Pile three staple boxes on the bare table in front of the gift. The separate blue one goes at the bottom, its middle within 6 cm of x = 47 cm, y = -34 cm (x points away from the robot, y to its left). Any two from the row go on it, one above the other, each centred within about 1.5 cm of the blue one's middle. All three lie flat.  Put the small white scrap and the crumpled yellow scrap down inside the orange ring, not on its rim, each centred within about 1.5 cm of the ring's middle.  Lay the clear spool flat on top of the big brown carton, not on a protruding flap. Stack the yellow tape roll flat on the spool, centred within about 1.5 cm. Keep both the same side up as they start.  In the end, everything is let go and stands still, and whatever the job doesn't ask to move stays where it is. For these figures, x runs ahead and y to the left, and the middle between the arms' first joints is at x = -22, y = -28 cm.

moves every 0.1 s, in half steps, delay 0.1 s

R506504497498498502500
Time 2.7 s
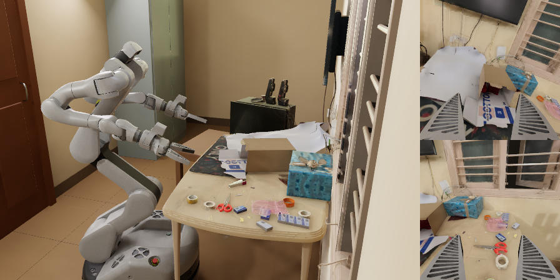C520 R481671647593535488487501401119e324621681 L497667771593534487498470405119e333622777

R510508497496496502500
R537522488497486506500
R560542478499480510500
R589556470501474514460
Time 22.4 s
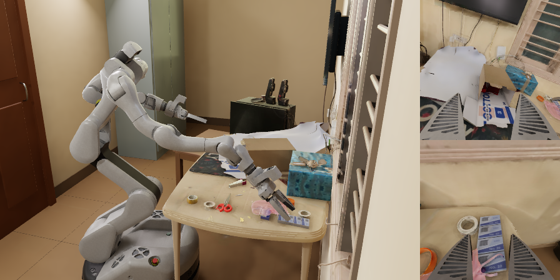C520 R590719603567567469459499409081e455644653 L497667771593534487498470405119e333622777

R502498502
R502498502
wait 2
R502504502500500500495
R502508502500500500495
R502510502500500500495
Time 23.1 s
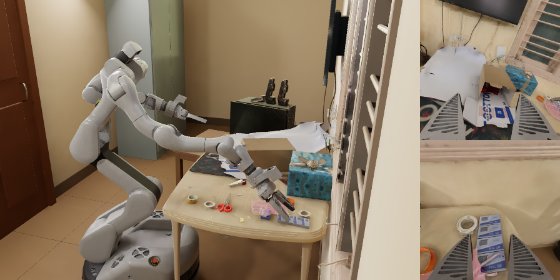C520 R589720603567568469459499409076e455643653 L497667771593534487498470405119e333622777

R504512502
R504514502
R504512504
R506508503
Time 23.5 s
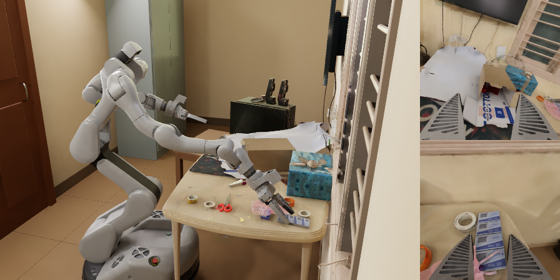C520 R589724603567568469459499409075e455643653 L497667771593534487498470405119e333622777

R506506503
R506502503500500498495
R504500504500500498495
R504500504500500500491
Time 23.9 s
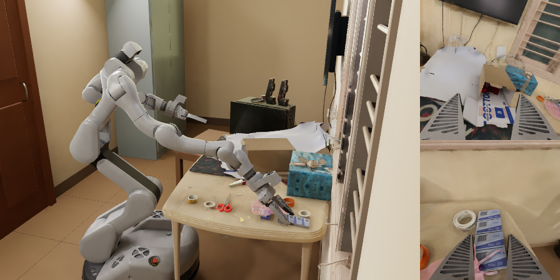C520 R589725603567567469459499409069e456642653 L497667771593534487498470405119e333622777

R502500502500500500493
R500500500
R500500500
hold
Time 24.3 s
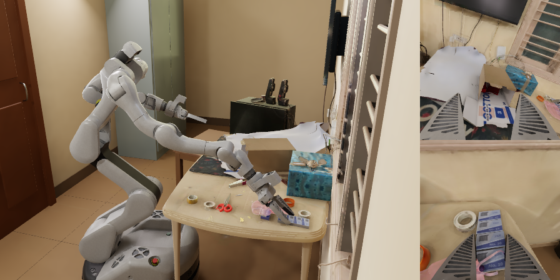C520 R589725603567567469459499409062e456642654 L497667771593534487498470405119e333622777

hold
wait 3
R500498500
R500498500500500500495
R500500500500500500495
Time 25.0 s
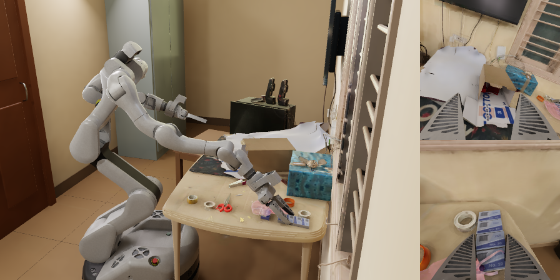C520 R589724603567567469459499409062e456643654 L497667771593534487498470405119e333622777

R500500500500500500495
R500500500500500500506
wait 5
R500494500
R500486500
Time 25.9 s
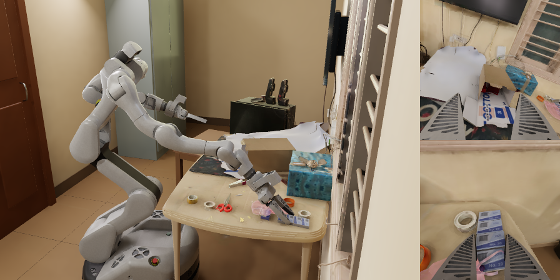C520 R589724603567567469459499409061e455643654 L497667771593534487498470405119e333622777

R496458517500498498500
R493432531500496498500
R484438576500488498500
R478452613502482498500
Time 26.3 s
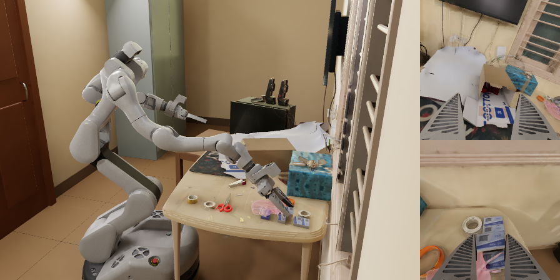C520 R588712610569566471463498407061e450648655 L497667771593534487498470405119e333622777

R470478636502480500500
R469492642500480500500
R469500646502478500500
R469498644502478500500
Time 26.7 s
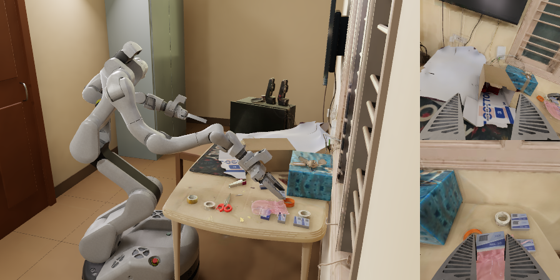C520 R583708637573566481477498403061e441655662 L497667771593534487498470405119e333622777

R469498642502480502500
R471496644502480502500
R473498642502478500500
R472500638502480500500
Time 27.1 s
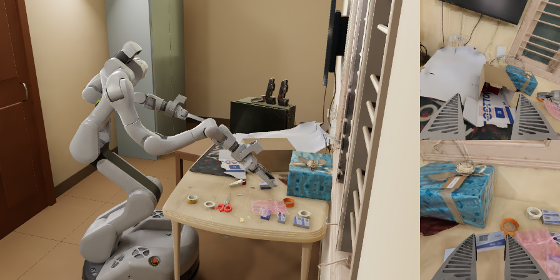C520 R577707666575566492491499400061e435659668 L497667771593534487498470405119e333622777

R475522607500484502500
R483540582500488502500
R492548537
R497548512
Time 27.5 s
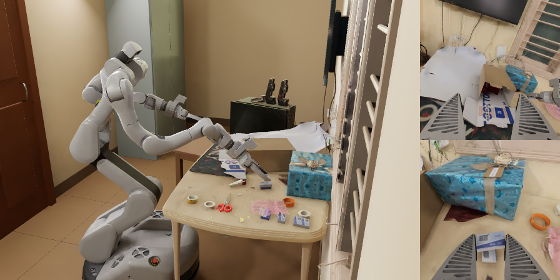C520 R573714683575567499500499400061e431660672 L497667771593534487498470405119e333622777

R500532498
R500516498
R502504500
hold
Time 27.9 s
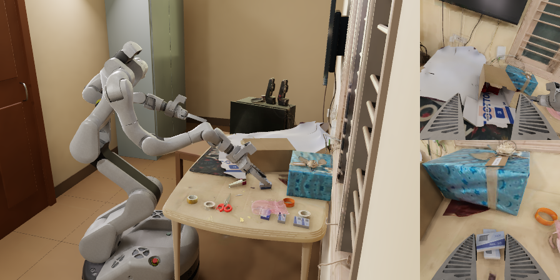C520 R573718683574567499500499400061e430661672 L497667771593534487498470405119e333622777

hold
hold
hold
hold
hold
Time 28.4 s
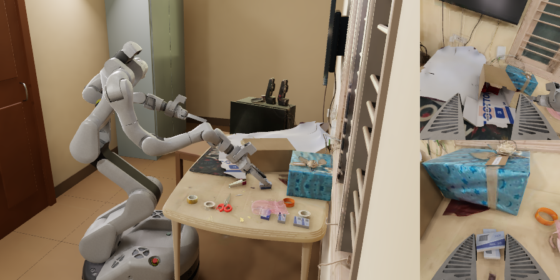C520 R573718683574567499500499400061e430661672 L497667771593534487498470405119e333622777

R500500500500500502518
R500500500500500502518
R502492498500500500511
R502486498
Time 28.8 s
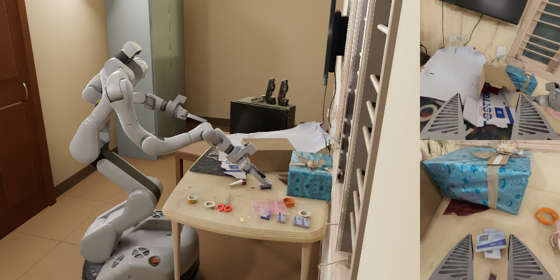C520 R573718683574567499500499400078e430661672 L497667771593534487498470405119e333622777

R491460491
R482436484500500498500
R446452468502500498495
R414480449502498500495
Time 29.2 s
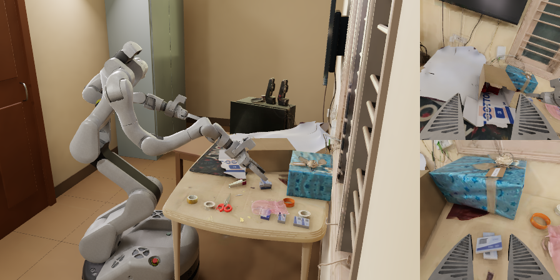C520 R569708680576566500501499400076e426663670 L497667771593534487498470405119e333622777

R393508437500498502491
R391518437498498502491
R391528441500496502491
R393530441500496502491e396514431
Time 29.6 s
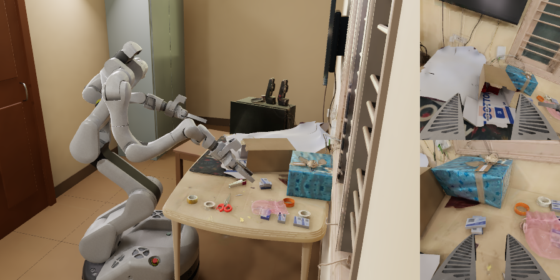C520 R549709669575566502503499400061e410668661 L497667771593534487498470405119e333622777

R423550456498498504491e417506442
R455568471498500504491
R479560488500500502491
R489550495500500502491
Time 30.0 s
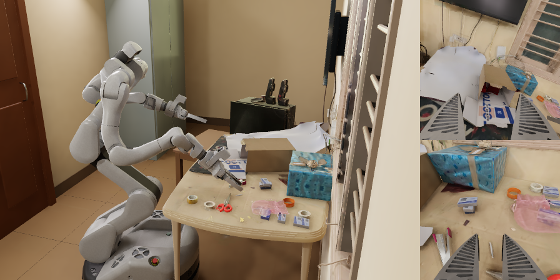C520 R538719663574567502504499400045e398669653 L497667771593534487498470405119e333622777

R496528496498500502491
R498514498498500502491
R500504498500500500491
R502502496500500500494
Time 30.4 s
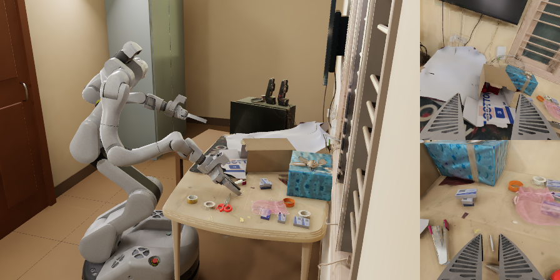C520 R538723663574567502504499400030e396669653 L497667771593534487498470405119e333622777

hold
hold
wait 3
R502500498500502500495
R502502498500502500495
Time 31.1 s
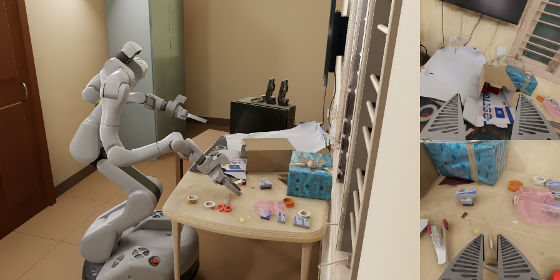C520 R538724663574567502504499400025e396669653 L497667771593534487498470405119e333622777

R502502498
R502502498
R502502498
R502504500
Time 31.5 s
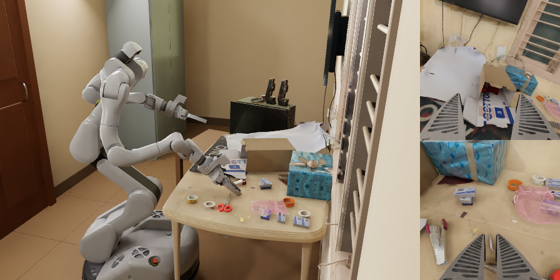C520 R538724662574568502503499400023e396669653 L497667771593534487498470405119e333622777

R502504500
R500504502
R500504502
R500504502
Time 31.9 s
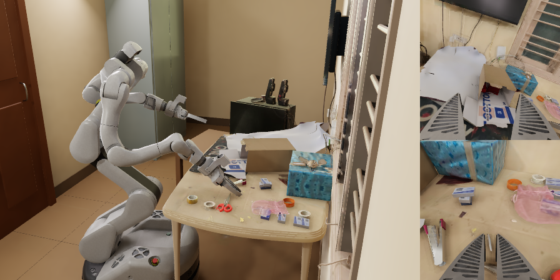C520 R538725662574567502503499400023e396669652 L497667771593534487498470405119e333622777

R500504502e499498488
R498506502e499498488
R498506502
R500500500
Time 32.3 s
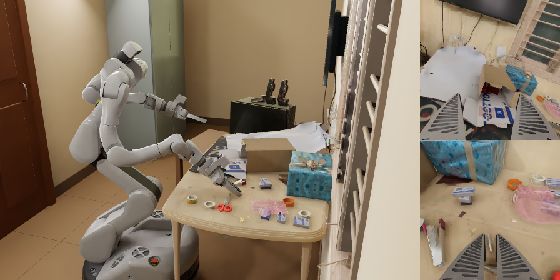C520 R538725662574567501503499400023e396669651 L497667771593534487498470405119e333622777

hold
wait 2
R500502500500500500495
R500502500500500500495
R500502500500500500494
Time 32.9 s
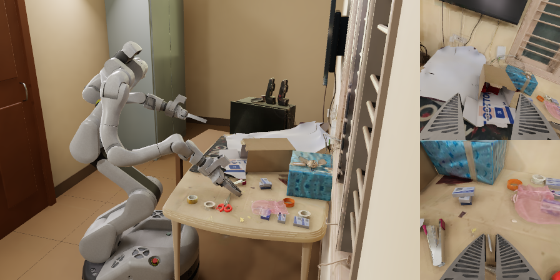C520 R538725662574567502503499400018e396669651 L497667771593534487498470405119e333622777

R500500500500500500494
R500500500500500500494
R500500500500500500495
R500500500500500500495
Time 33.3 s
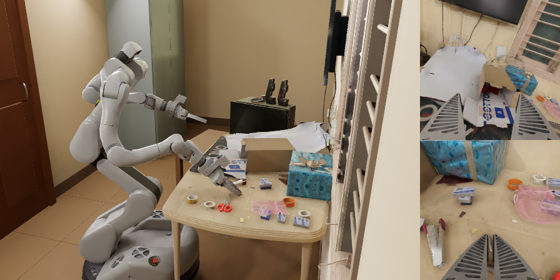C520 R538725662574567502503499400007e396669651 L497667771593534487498470405119e333622777

R500500500500500500495
hold
hold
hold
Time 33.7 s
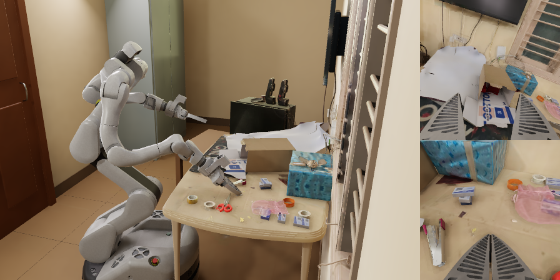C520 R538725662574567502503499400000e397669651 L497667771593534487498470405119e333622777

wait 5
R500494500
R500488500
R512456495
R525426489500502496500
R566424477500504496500
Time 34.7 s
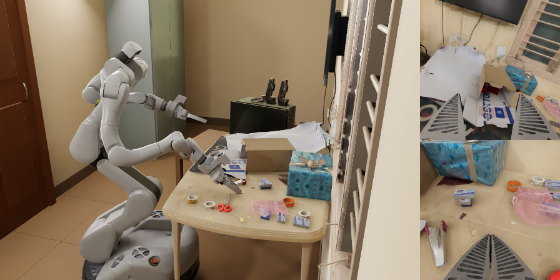C520 R540719661574567501503499400000e402668651 L497667771593534487498470405119e333622777

R599440467
R624462455500506502500
R634478452500506502500
R636484457500506502500e629448482
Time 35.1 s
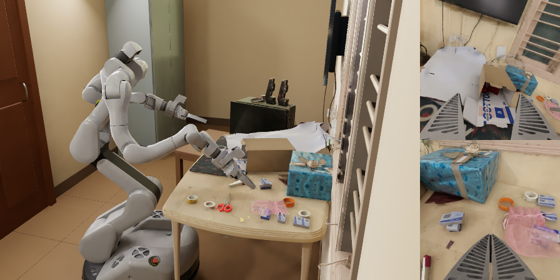C520 R561713653572569499500499400000e422663651 L497667771593534487498470405119e333622777

R636484451500506502500
R633484446500506500500
R633486448498506500500
R604508461498504502500
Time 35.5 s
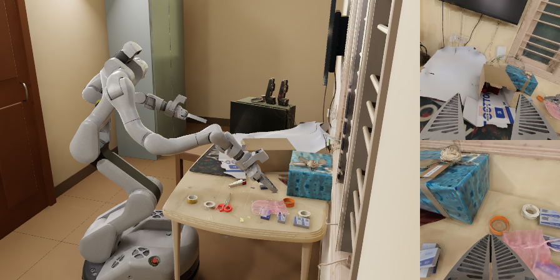C520 R585715644570571496496499400000e444652649 L497667771593534487498470405119e333622777

R578524474
R541534488500502500500
R518532496
R507522505
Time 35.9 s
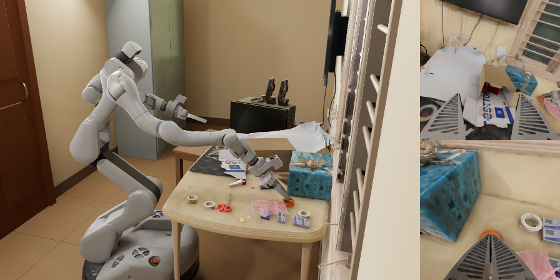C520 R595721640569572496494499400000e456642652 L497667771593534487498470405119e333622777

R502510504
R502500504
R502500504
R502500504
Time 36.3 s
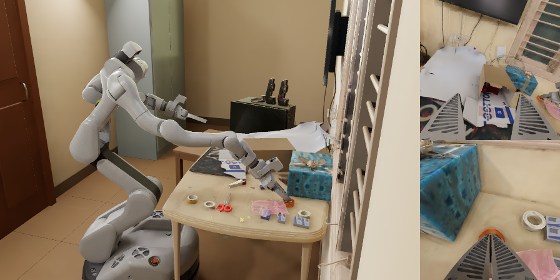C520 R595723640569572495494499400000e457641653 L497667771593534487498470405119e333622777

R502500504
R502498504
R502498504
R502498504
R502498504
R502498504
R502498504
R502498504
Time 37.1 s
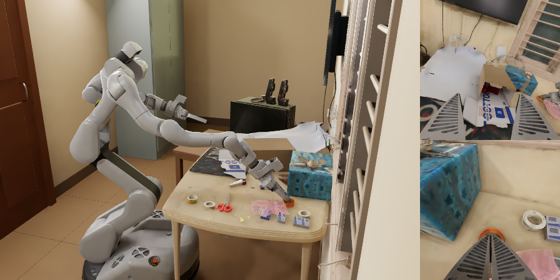C520 R595723641569572495494499400000e457641653 L497667771593534487498470405119e333622777

hold
hold
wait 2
R500500500500500502511
R500500500500500502511
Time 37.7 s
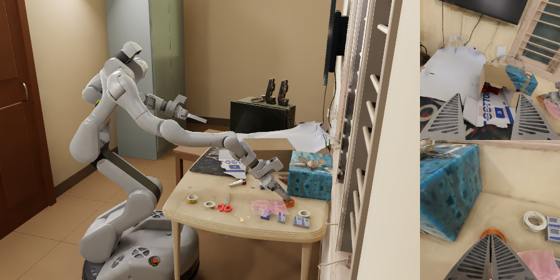C520 R595723641569572496495499400002e457641653 L497667771593534487498470405119e333622777

R500500498500500502509
R496504498
R496504496
R496504496
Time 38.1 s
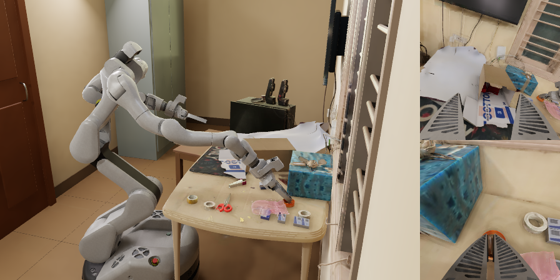C520 R596722641569572496495499400011e457641653 L497667771593534487498470405119e333622777

R496504498
R496504496
R498502496
R496496496
R496490496
R478464484500506498500
R459442472500512496500
R414460449500522496530
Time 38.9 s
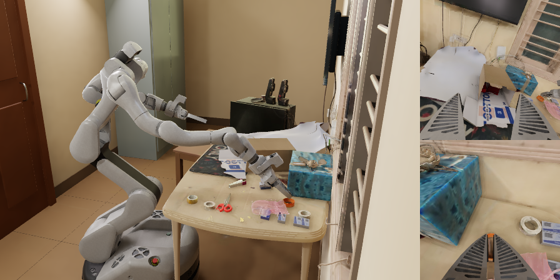C520 R594713639571570493491498400011e452646652 L497667771593534487498470405119e333622777

R382484432500530498530
R362512428500532500516
R362520436502532500500
R360524436502532500500
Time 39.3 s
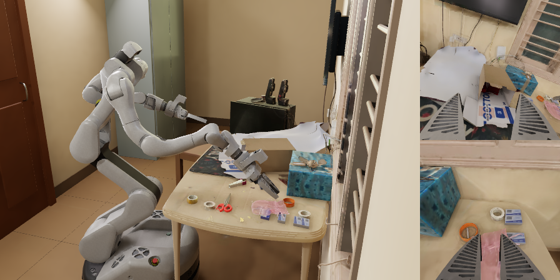C520 R571708623570567476468499405040e434659653 L497667771593534487498470405119e333622777

R362522436500532500500
R366524436500532500500
R370526435502532500500
R398540449502524502500
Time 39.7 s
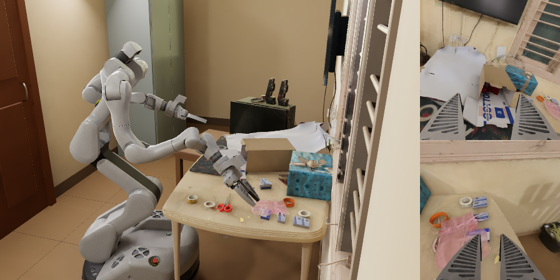C520 R546710608564566460447499415040e418666659 L497667771593534487498470405119e333622777

R424554466502518504500
R455542479500510504500
R478528486
R491516491
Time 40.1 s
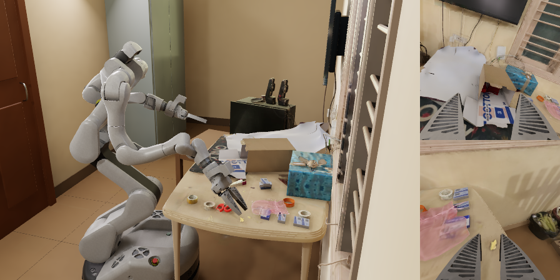C520 R538717604560567456441499419040e410668662 L497667771593534487498470405119e333622777

R493510495
R494506497
R494506497
R496504496
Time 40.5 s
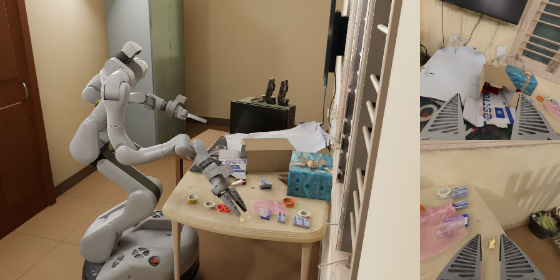C520 R537718604560567456441499419040e409668661 L497667771593534487498470405119e333622777

R498502496
R498502496
R498502496
R498502496
R498502496
R498502496
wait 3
R500506496502500500495
R502510496502500500495
R504514498500500500495
R506516497
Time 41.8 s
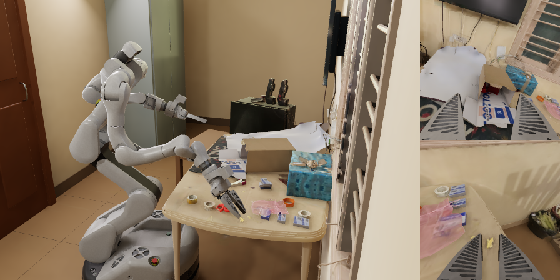C520 R537720603559567456441499419034e409668661 L497667771593534487498470405119e333622777

R506518501
R504518504
R504514504
R502512504e499500510
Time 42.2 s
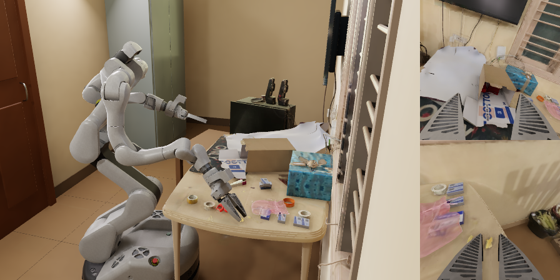C520 R537723602559567455441498420033e409668661 L497667771593534487498470405119e333622777

R503508506500500500495e499500512
R501508508502500500495
R502502502502500498491
R502500502502500498491
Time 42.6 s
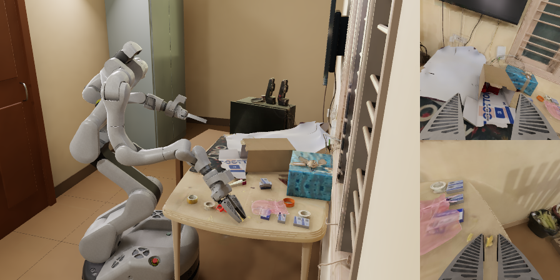C520 R538725602559567456441499419024e409668661 L497667771593534487498470405119e333622777

R500502502500500500491
R500500502500500500491
R500500502500500500493
R502500502500500500495
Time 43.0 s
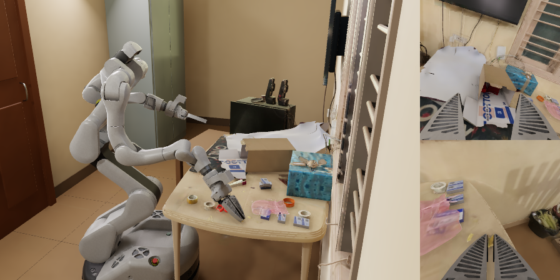C520 R537725602559567456441499419009e409668661 L497667771593534487498470405119e333622777

R502500502500500500495
R502498502500500500495
R502498502
R502498504
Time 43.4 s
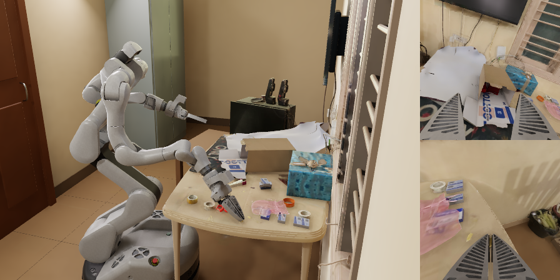C520 R537725602559567455441498419005e409668661 L497667771593534487498470405119e333622777

R502498504
R502498504500500498506
R502498504
R502498504
R503498506
R503498506
